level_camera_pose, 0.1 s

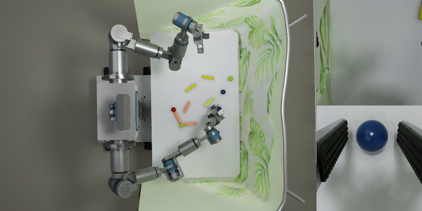R 460 1956 -24, 38 88 28, 60 0 -80, 48. L 289 1658 363, 28 96 2, 4 2 -100, 92. Camera 1991, 2 100 0, 100 -2 0
R615989244538588528560500420048 L572914341528596502504502400092

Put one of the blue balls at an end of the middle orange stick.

R615991244538588528560500420049 L572914341528596503503502400092
